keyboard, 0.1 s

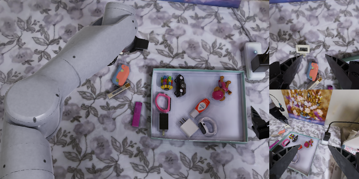R 347 885 254, -20 56 80, 97 -2 26, 78. L -24 1020 476, 6 98 21, 98 -2 -21, 64. Camera 1091, 0 95 32, 100 0 0

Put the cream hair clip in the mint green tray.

L> a4 f1 w3
